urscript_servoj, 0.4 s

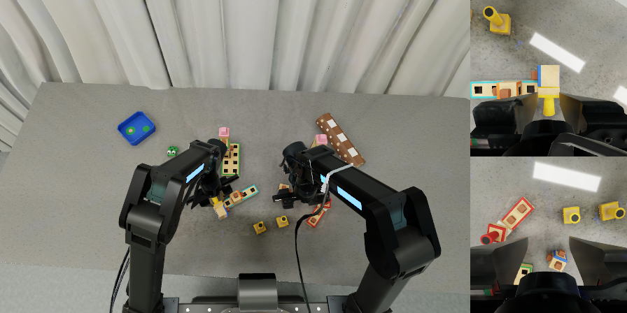R joints 20 111 69 -55 0 12, 285 -147 115, -12 -4 -99, -14 99 -2, 53. L joints -20 127 79 -52 11 -46, 311 102 70, -23 -11 -97, -45 89 1, 31. Camera 55 30 936, 43 1 -90, -1 -100 -2
servoj([0.3445, 1.9354, 1.1958, -0.9611, 0.0081, 0.2145]) # right
rq_move(96) # right
servoj([-0.3497, 2.2133, 1.3752, -0.9059, 0.1909, -0.8024]) # left
rq_move(163) # left

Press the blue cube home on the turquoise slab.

servoj([0.4246, 2.0995, 1.3239, -1.0239, -0.0216, 0.2142]) # right
rq_move(94) # right
servoj([-0.3477, 2.2095, 1.3755, -0.9075, 0.1985, -0.8025]) # left
rq_move(248) # left
